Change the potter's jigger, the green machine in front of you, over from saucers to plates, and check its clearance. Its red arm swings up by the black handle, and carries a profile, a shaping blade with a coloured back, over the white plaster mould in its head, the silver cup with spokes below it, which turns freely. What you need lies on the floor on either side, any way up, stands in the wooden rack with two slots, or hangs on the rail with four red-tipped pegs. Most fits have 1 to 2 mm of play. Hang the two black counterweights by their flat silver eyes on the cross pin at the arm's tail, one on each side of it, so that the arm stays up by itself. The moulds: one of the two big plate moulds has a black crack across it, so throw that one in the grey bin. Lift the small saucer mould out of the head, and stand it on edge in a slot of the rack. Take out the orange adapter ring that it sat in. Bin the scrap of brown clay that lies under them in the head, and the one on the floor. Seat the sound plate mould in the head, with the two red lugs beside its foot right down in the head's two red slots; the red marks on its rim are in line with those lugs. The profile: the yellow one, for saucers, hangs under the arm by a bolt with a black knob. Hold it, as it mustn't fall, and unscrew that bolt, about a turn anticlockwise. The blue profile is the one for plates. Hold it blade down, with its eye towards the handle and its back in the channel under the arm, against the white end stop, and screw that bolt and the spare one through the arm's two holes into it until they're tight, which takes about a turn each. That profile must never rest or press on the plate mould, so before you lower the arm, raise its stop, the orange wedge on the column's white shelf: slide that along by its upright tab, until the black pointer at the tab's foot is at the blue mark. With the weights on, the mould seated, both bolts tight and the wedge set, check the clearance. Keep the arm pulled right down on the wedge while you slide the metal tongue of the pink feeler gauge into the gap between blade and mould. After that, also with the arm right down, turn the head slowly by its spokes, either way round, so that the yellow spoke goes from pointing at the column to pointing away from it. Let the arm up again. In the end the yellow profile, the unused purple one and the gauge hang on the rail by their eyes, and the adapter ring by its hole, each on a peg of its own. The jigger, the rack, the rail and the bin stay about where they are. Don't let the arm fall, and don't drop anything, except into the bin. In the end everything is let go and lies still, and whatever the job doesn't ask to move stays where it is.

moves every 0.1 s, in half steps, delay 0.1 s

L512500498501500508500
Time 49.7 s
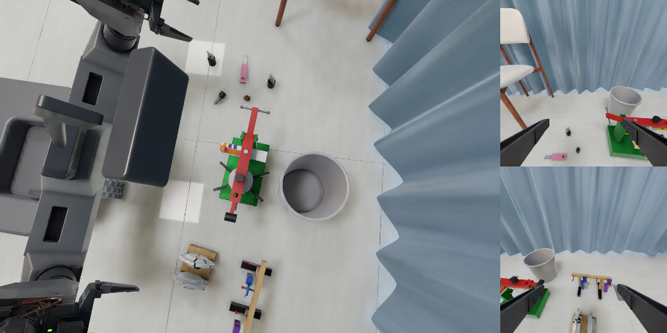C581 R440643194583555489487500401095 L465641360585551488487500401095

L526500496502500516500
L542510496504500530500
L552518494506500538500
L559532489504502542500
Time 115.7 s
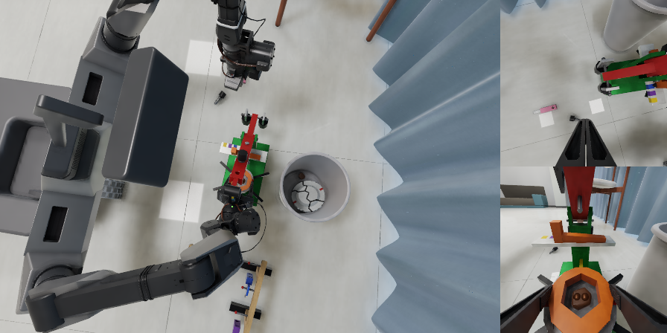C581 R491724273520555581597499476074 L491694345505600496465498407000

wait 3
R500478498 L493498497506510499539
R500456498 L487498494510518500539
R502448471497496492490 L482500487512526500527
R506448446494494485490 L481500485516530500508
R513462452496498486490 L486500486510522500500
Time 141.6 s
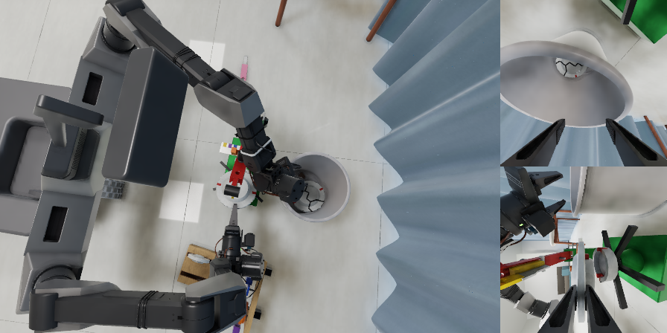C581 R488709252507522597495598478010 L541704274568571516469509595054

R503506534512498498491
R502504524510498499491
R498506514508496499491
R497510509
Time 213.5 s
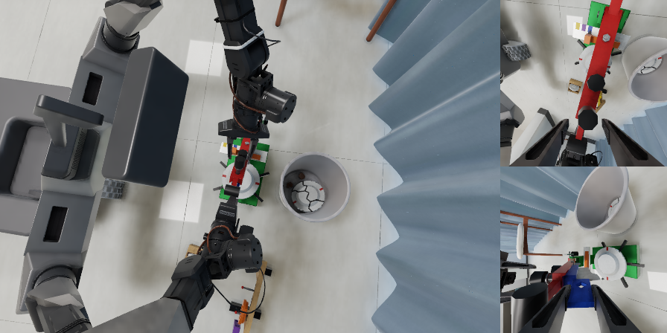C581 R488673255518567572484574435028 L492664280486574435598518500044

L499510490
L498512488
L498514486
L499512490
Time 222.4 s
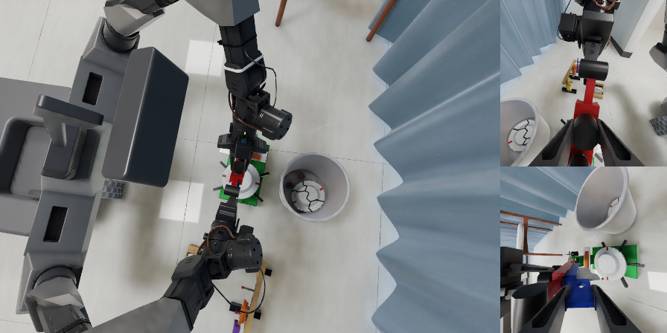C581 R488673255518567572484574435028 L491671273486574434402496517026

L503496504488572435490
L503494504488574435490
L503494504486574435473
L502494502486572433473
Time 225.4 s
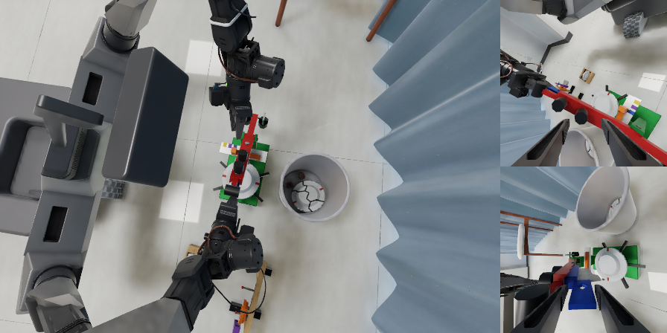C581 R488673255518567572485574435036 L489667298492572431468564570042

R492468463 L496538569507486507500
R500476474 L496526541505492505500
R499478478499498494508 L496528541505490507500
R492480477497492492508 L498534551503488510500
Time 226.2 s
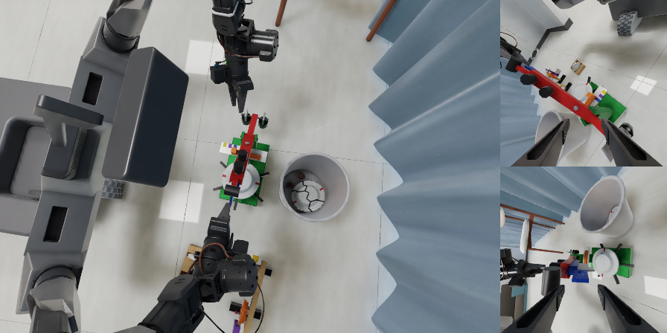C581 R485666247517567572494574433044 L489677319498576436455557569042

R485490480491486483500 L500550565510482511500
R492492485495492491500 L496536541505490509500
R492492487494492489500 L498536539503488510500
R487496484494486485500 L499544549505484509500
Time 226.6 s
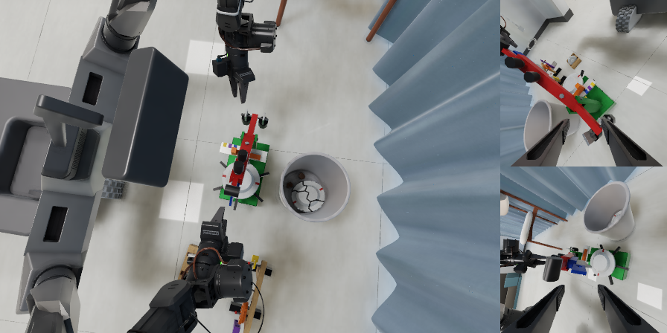C581 R482665244517569571507571430044 L490683329501579439448552567042

R485494482491486483500 L499554563510482511500
R492496487495492491500 L496536539503488510500
R490496489496492488500 L497538537503486510500
R486498488494486485500 L501546548507484509500
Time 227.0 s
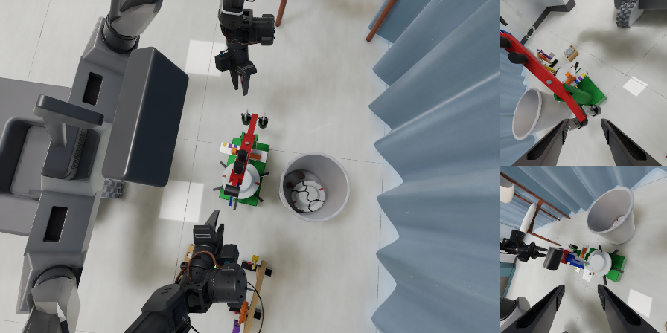C581 R480665242517570569520566428044 L491690338504582443440548565042

R482496489491484483500 L501556561508480513500
R493494491494492489500 L497540537504486512500
R491496495497492490500 L499540536505486509500
R485498496494486485500 L501548546507482509500
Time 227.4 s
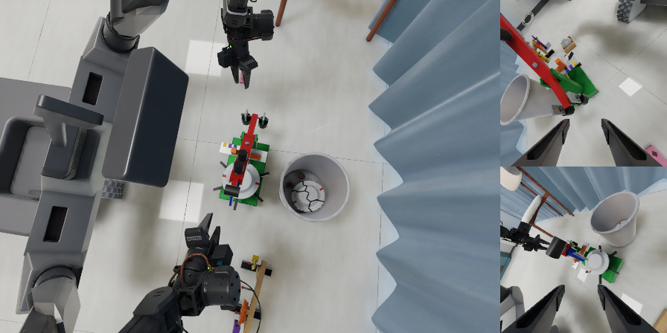C581 R477665240517571568534561428044 L492698347506585448433542561042

R481498497493484483500 L501560559510478511500
R488496500497490490500 L496544539505486509500
R490498501497488490500 L495546537505486509500
R486500502494484485500 L497554545508482511500
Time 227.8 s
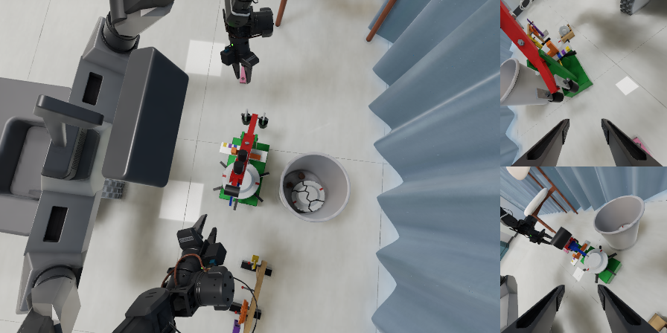C581 R474665240517573567544555429044 L493705355507588453427537558042

R482502503492482485500 L496564555510478513500
R488498504497490490500 L493544533505484509500
R491500505497490490500 L493546533505484507500
R487504506494484485500 L496554543509482509500
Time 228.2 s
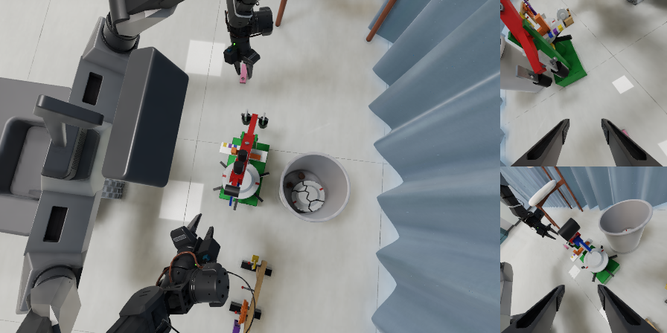C581 R471666240516574565556548432044 L494713363508591459420531552042

R483504509494480485500 L492566554512478512500
R489500506497488492500 L491546532505484509500
R491502509495490491500 L491548532505486507500
R490506514492484487500 L494558541507482509500
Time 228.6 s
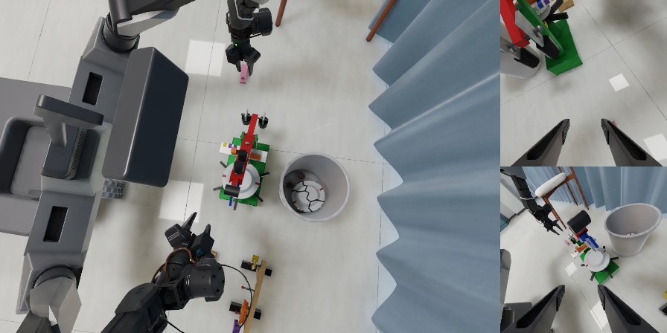C581 R469667241516576563566540436044 L494721371509594467415524547042

R485506519494480487500 L493568550510478511500
R490504512497488492500 L488548530505484509500
R488508514497488492500 L488548530507486507500
R489510518494482487500 L490556542509480509500
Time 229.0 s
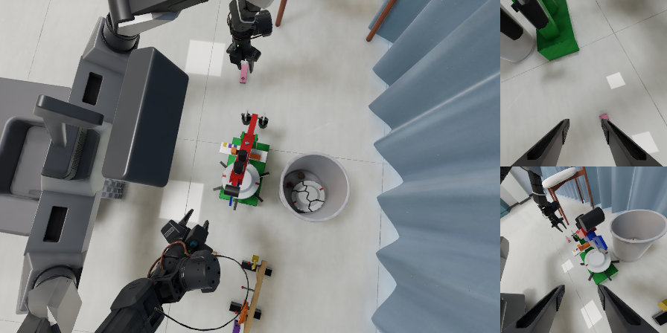C581 R467667243516577562575531442044 L494730379508596474410518540042

R485512522494480487500 L489568550512478510500
R488508516497488494500 L486548530507486507500
R489508518495486495500 L484546529505486507500
R491510524492482489500 L484556543510480511500
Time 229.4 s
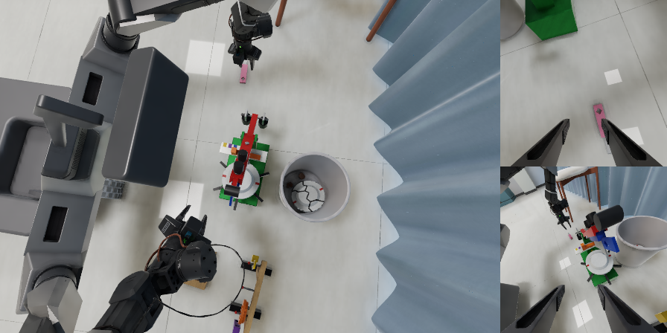C581 R465669246515578560583523449044 L495738386507598482406513533042

R488510530494480487500 L484566553512476510500
R489510536494478485500 L479568552512476512500
R488512540494476485500 L478566554512478512500
R490512538494478489500 L479556548509482509500
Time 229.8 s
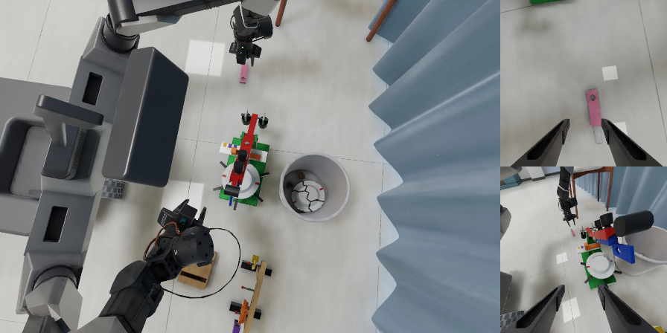C581 R464671252516580558592509462044 L495749398504600494402505521042

R488514542492476487500 L478548544509482509500
R488516552491472481500 L478544542510482511500
R487518559493470481500 L483530523505488505500
R484520555492472485500 L485518506501492504500
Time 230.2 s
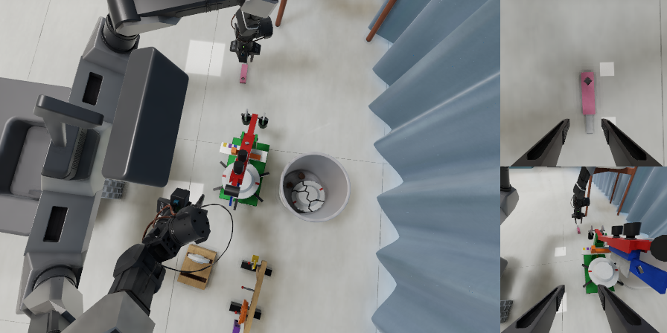C581 R462673259515582555597498476044 L494755405501600500401501514042

R488518540493480491500 L486512500499494504500
R491514534495482493500 L488510500
R496514529495484491500 L488510498
R496512527497486492500 L486510498
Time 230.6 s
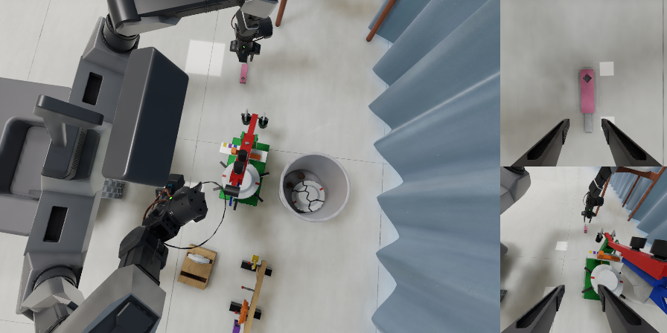C581 R460676266514584553599489491044 L493756406500600501401500513042

R497510523497490494500 L490508498
R498508516497492496500 L494504499
R498508516497492496500
R498510514495492497500
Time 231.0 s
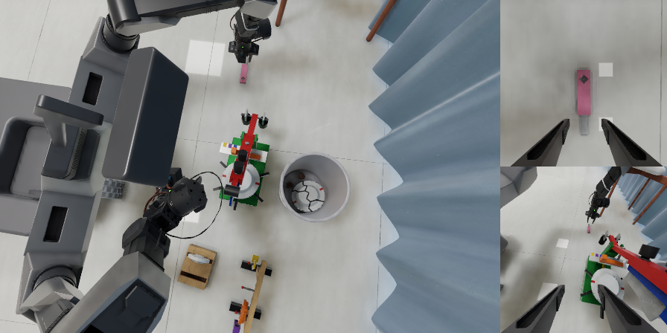C581 R459678270513584552599485499044 L492757405499600500401499511042

R496512515495490497500
R498510512497492496500
R497506507
R501502504
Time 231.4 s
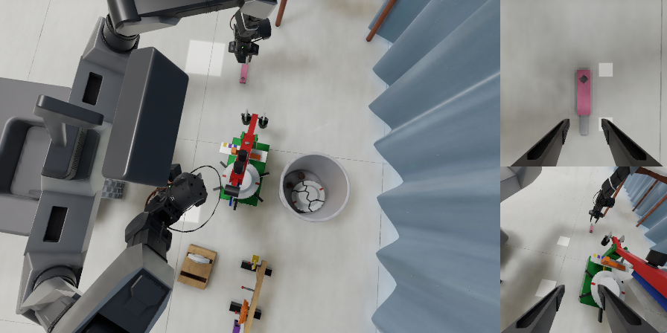C581 R458680271512585551599483504044 L492757405499600500401499511042

hold
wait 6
L503522495
L505540491498502498500
L500544488
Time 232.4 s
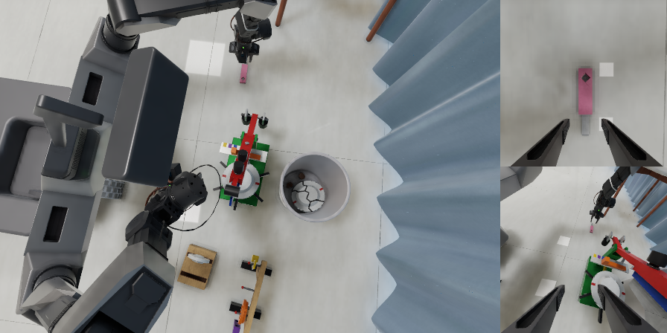C581 R458680271512585551598483504044 L493759406500600501401500510042

L494540489
L497532494
L500526498
L499520496
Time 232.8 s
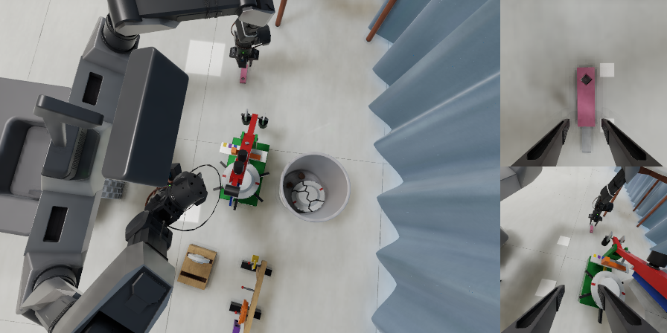C581 R458680271512585551598483504044 L493766405500600499401500511042

L499518496
L499516496
L498518498
L497518496
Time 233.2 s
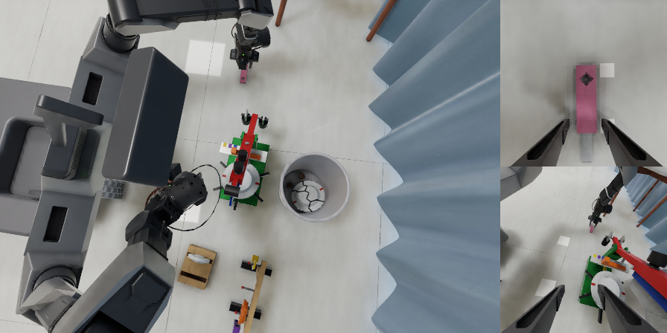C581 R458680272512585551598483504044 L493769405500600499401501511042

L497512496
L499506496500500502460
L502502498500500500460
L502502498500502500474
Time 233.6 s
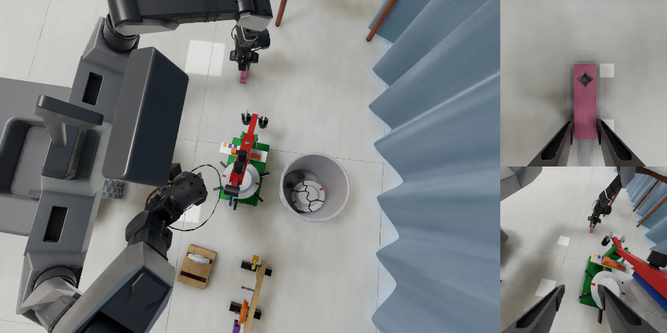C581 R458680272512585551598483504044 L492771405500600499401500511026

L500502498500502500475
L500500498500502500475
L500500498500502500475
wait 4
R500502510497492496500 L502476500
R497504519495486493500 L504452501
R495508531490478489500 L508436497500504498490
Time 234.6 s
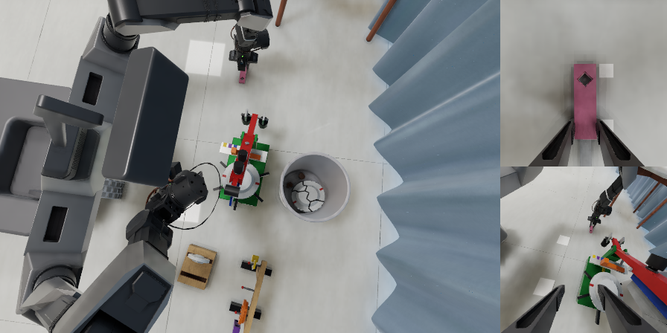C581 R459680273513585550598480507044 L491769404498600499401499511026

R490512538488470486500 L511430492500508498490
R490510540490472487500 L500436472496514503490
R489510536490476489500 L493444455495522507490
R492508529491480491500 L493454451493522507490
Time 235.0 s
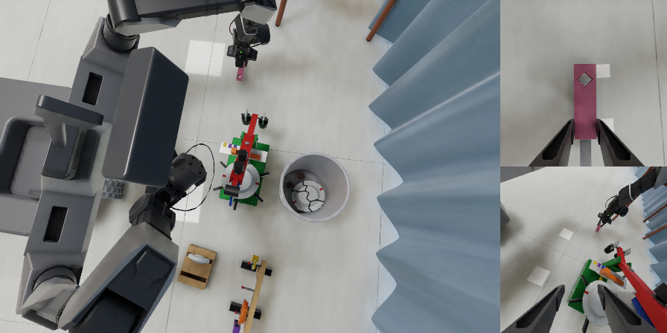C581 R459681279514588546592472526044 L489758400496600498402496519026

R490508528491478491500 L492454447493522507490
R492510529490476489500 L488450447493522507490
R492510529493480491500 L488452449495522507490
R492510528491480491500 L490452449495524507490
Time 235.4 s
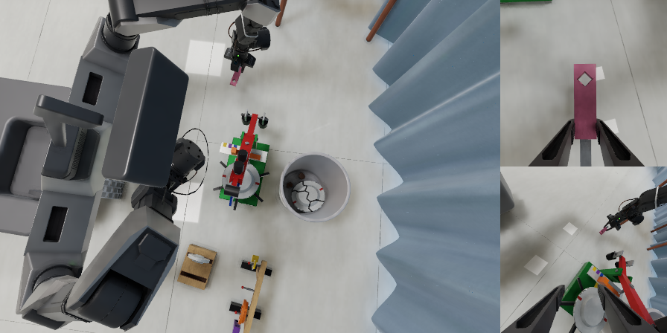C581 R458682285514589543584466542044 L486750389489599494407492535026

R490510528490478489500 L488450447493524509490
R492508529493480491500 L490454449493522509490
R490510530491478491500 L492454449495522507490
R492510529490478489500 L488452447493524507490
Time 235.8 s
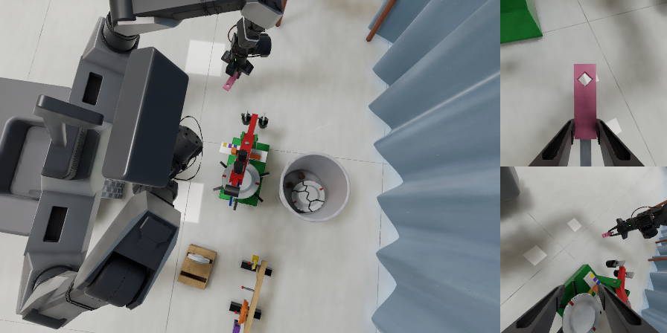C581 R458683291516590540574463555044 L483742379481598492414487550026

R492508528491480491500 L488452449493524507490
R490510528491478491500 L488452449495522507490
R492510529490478489500 L488452445493524507490
R492510528491480491500 L488454447493524507490
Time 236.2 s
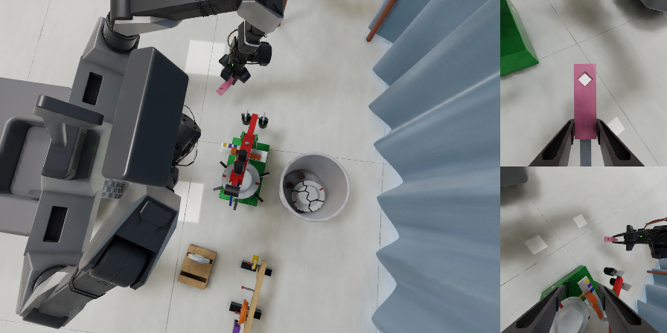C581 R458684296518592536562461568044 L479734368473596491425485564026

R490510528491480491500 L488454449493524507490
R492510529492478489500 L486452448493524507490
R492510528493478491500 L488454449493522507490
R492510528491480491500 L490454447493524507490
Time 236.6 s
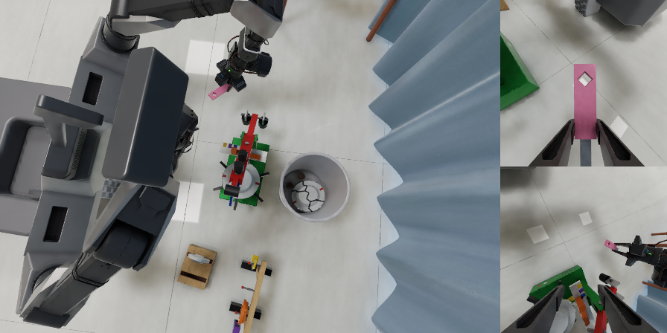C581 R457686303520592534546461580044 L474725357464593492439484578026

R492508529490478489500 L492452445493526507490
R490508530490480489500 L494456446493522505490
R490510528490478489500 L494458448493522505490
R491512532490474489500 L490454447491524507490
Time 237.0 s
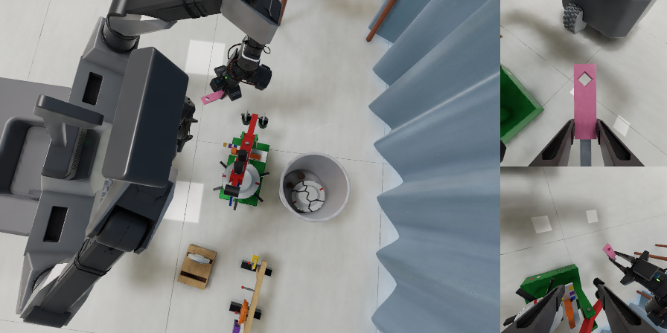C581 R457687308524592531530463588044 L471717347457590494454483587026

R492512526493482491500 L491462455493520505490
R492512529490480489500 L496468462494516503490
R492512538488472486500 L495470464494516503490
R490512544487470484500 L500480476496510501490
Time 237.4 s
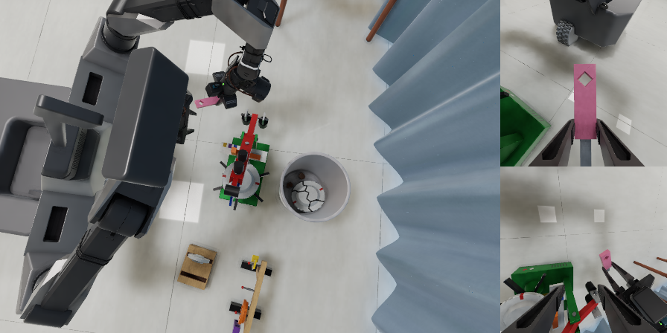C581 R457688315528592529511467594044 L468710338452588497466485593026

R488516542485468484500 L505490491
R488516540486470486500 L504496501
R488516538488474488500 L505496503
R488512528493482491500 L505498503
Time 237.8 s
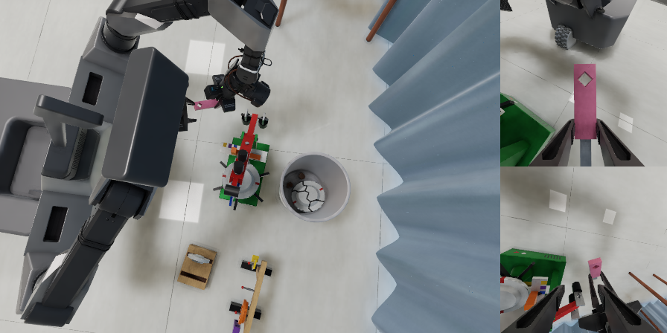C581 R456689322532591527490475596044 L468709337452588497468486594026

R491512520493484493500 L503498504
R494508517493484493500
R496506517495488495500
R494506515495490495500
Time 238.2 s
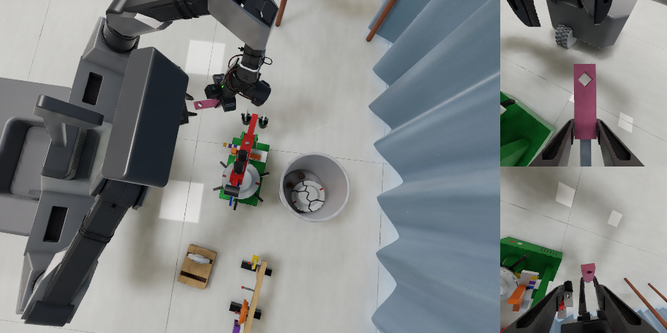C581 R455690327535590527477481595044 L468709337452588497468486594026

R495506509495492497500
R493506509495492497500
R496506511495490497500
R494506513495490497500
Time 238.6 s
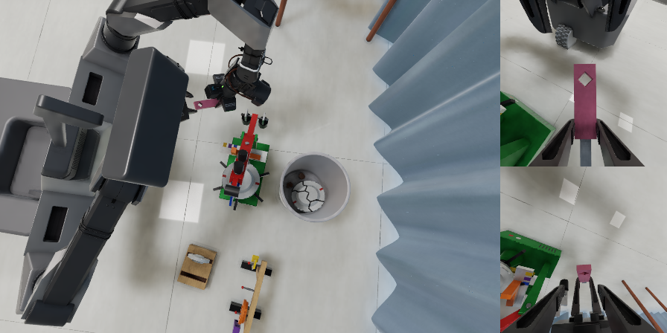C581 R455691329536590526471484594044 L468709337452588497468486594026

R495506507498494498500
R496504501
R498502498
hold
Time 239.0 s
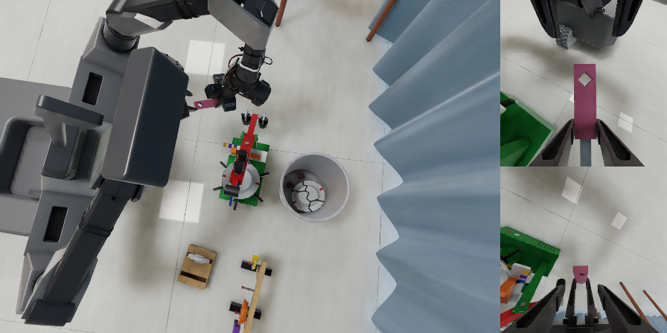C581 R455692330536589526468486594044 L468709337452588497468486594026

R506520501
R513538504502500500500
R510536500
R512538498
R511532504
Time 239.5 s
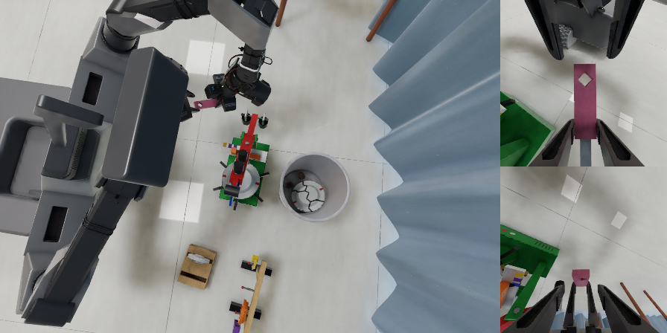C581 R456696331537589527467485593044 L468709337452588497468486594026

R511532506
R509530503
R506522499
R506518499
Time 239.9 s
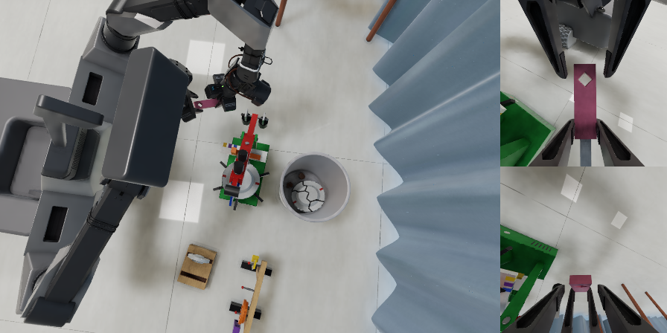C581 R457701332537589527467485593044 L468709337452588497468486594026

R506516501
R509518503
R506518501
R504518499
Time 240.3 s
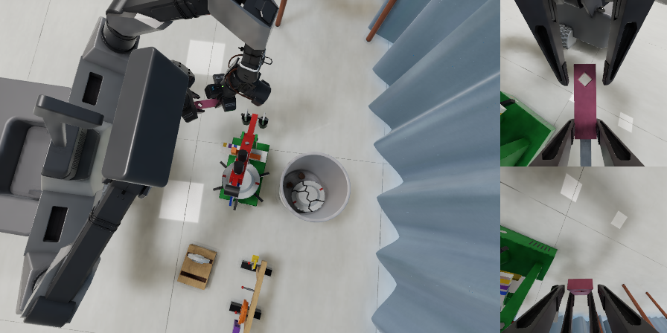C581 R458703333537589527468485593044 L468709337452588497468486594026

R504514499
R504510499498500502460
R504506497498500502460
R502506498500500502471
